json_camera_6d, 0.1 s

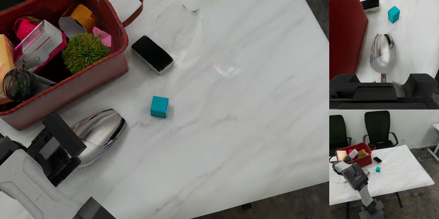R -250 131 907, 26 -6 96, 68 72 -14, 51. Camera 959, 0 -38 -93
{"arm": {"position": [-0.250, 0.131, 0.907], "rotation": [0.689, -0.689, -0.224, 0.677, 0.723, -0.138], "gripper": 0.051}}

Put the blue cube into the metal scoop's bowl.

{"arm": {"position": [-0.224, 0.111, 0.868], "rotation": [0.619, -0.751, -0.229, 0.746, 0.653, -0.127], "gripper": 0.056}}
